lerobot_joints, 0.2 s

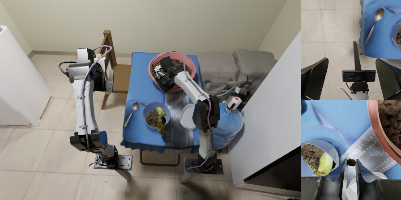R joints 28 117 109 -58 -7 -11, 398 -21 148, 29 29 -91, 66 -75 -3, 14. L joints 11 86 111 -87 6 11, 279 291 317, 48 -2 -88, -3 -100 1, 87. Camera -176 32 988, 52 3 -86, 4 -100 0
{"right_j1.pos": 28.1, "right_j2.pos": 117.5, "right_j3.pos": 109.5, "right_j4.pos": -58.4, "right_j5.pos": -7.0, "right_j6.pos": -11.1, "right_grip.pos": 16, "left_j1.pos": 10.6, "left_j2.pos": 86.1, "left_j3.pos": 111.2, "left_j4.pos": -87.0, "left_j5.pos": 6.1, "left_j6.pos": 10.5, "left_grip.pos": 100}

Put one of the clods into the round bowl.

{"right_j1.pos": 35.3, "right_j2.pos": 109.6, "right_j3.pos": 95.5, "right_j4.pos": -47.8, "right_j5.pos": -14.6, "right_j6.pos": -27.7, "right_grip.pos": 0, "left_j1.pos": 10.6, "left_j2.pos": 86.1, "left_j3.pos": 111.2, "left_j4.pos": -87.0, "left_j5.pos": 6.1, "left_j6.pos": 10.5, "left_grip.pos": 100}
